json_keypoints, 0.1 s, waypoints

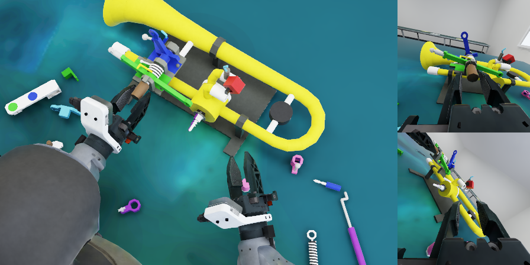R 278 -132 122, 83 54 13, 29 -62 73, 29. L 319 75 136, 99 -15 -4, -14 -97 21, 29. Camera 6 -175 949, 33 14 -93, 40 -92 0
{"right": {"points": [178.5, -197.3, 106.1, 270.9, -117.1, 104.1, 285.1, -147.3, 139.5]}, "left": {"points": [200.7, 93.1, 140.0, 315.6, 50.7, 141.0, 322.7, 98.4, 130.6]}}

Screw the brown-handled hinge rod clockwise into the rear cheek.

{"right": {"points": [178.8, -197.7, 105.9, 270.7, -116.7, 104.1, 285.2, -147.3, 139.8]}, "left": {"points": [198.8, 93.1, 140.4, 313.4, 52.1, 154.1, 319.8, 88.3, 121.5]}}
